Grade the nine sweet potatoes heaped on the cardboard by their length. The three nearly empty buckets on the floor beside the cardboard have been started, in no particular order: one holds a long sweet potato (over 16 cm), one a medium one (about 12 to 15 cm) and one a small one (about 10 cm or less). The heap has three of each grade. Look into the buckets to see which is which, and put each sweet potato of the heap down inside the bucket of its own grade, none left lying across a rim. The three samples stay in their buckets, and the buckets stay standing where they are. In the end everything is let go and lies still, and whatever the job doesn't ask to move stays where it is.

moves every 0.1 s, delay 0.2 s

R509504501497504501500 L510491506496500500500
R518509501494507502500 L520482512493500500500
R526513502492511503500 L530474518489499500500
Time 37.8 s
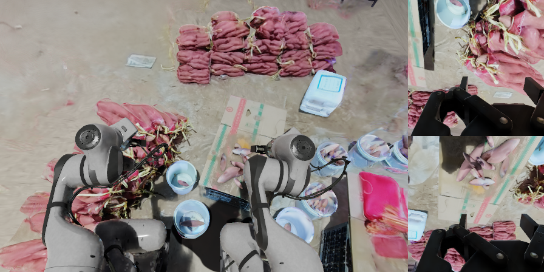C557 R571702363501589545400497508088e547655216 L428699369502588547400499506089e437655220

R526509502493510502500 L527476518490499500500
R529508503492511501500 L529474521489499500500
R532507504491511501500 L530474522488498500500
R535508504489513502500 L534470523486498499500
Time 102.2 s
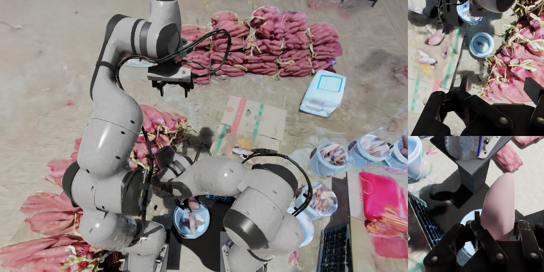C557 R496764318538582456424500435049e538630288 L476658397499600491400500504089e444630298

R500552498500504499490
R500555499500505499490
R500555500500505499490
R499555500500505499490
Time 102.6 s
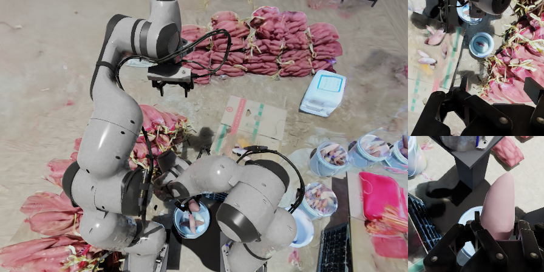C557 R495774318536582456423499437049e533632292 L476658397499600491400500504089e444630298

R500554500500505499490
R500554500500505499490
R500553501500505499490
R499554502500505499490
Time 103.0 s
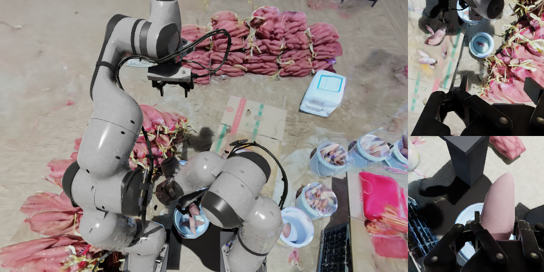C557 R496791317533583454420500440049e523638302 L476658397499600491400500504089e444630298

R498554502500505499490
R497554503499503499490
R497555504
R497550504
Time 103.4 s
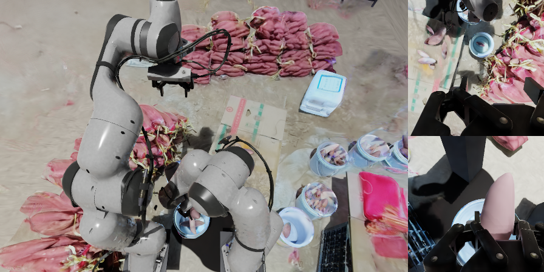C557 R496806316532583454417501444049e515645310 L475658397499600491400500504089e444630298

R497551503
R497550502
R497548502
R497536501
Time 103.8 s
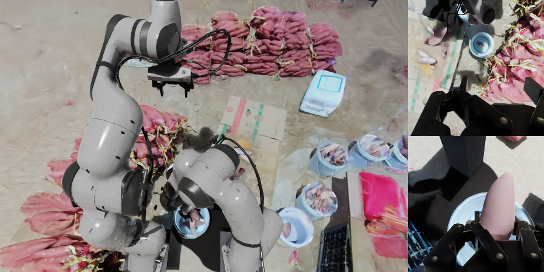C557 R496817317533582454417502444049e508654316 L475658397499600491400500504089e444630298

R497532501
R497527500
R497524500
R497522500
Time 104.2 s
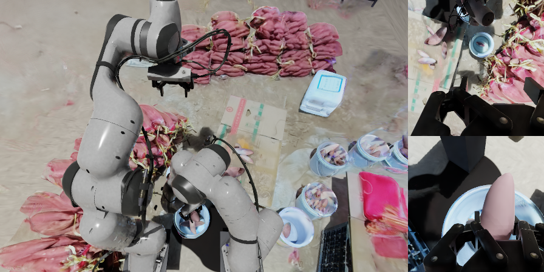C557 R496828317533582454417502444049e502662321 L475658397499600491400500504089e444630298

R498519499
R498517499
R498516498
R498515498
